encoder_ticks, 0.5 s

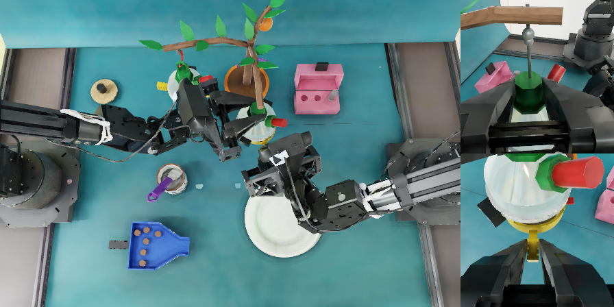R joints 16 13 27 120 -65 -59, 53 -73 114, 75 25 -61, 34 -94 3, 12. L joints 8 10 36 -14 -43 9, 109 -44 208, 31 -95 -7, -95 -31 1, 24. Camera -138 11 796, 26 0 -97, -1 -100 0
2225,2201,2357,3413,1310,1371,12,2139,2164,2461,1886,1557,2153,24

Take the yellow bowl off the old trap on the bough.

2228,2221,2366,3388,1325,1410,0,2139,2164,2461,1886,1557,2153,0
